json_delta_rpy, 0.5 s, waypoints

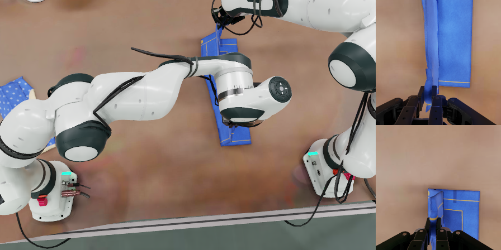R 527 -164 157, -1 26 -97, -2 -97 -26, 12. L 126 -163 160, 4 19 -98, -1 -98 -19, 12. Camera -153 14 1202, 27 -2 -96, -8 -100 -1

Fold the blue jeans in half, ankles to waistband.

{"right": {"position": {"x": -6.8, "y": -69.0, "z": -71.8}, "rotation": {"roll": 21.7, "pitch": -0.9, "yaw": -0.6}, "grip": 0.00}, "left": {"position": {"x": 1.3, "y": -44.6, "z": -45.3}, "rotation": {"roll": -2.5, "pitch": -3.2, "yaw": -0.1}, "grip": 0.00}}
